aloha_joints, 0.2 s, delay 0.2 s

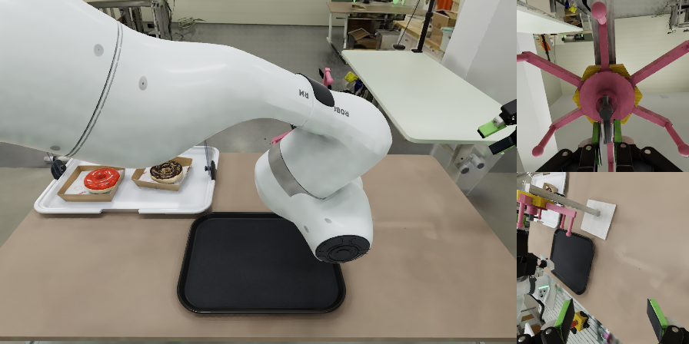R joints 2 -13 -28 -123 37 95 -46, 461 -465 256, 10 68 -72, 27 -72 -64, 87. L joints -54 15 -5 -110 115 117 51, 521 -137 267, 99 -10 -1, 10 99 -1, 18. Camera -56 14 581, 79 -2 -62, -1 -100 2
[-0.944, 0.256, -0.091, -1.918, 2.002, 2.035, 0.887, 0.21, 0.030, -0.227, -0.491, -2.145, 0.651, 1.663, -0.807, 1.00]

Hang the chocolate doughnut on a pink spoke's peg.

[-0.944, 0.254, -0.093, -1.914, 1.998, 2.023, 0.894, 0.31, 0.030, -0.227, -0.491, -2.145, 0.651, 1.663, -0.807, 1.00]
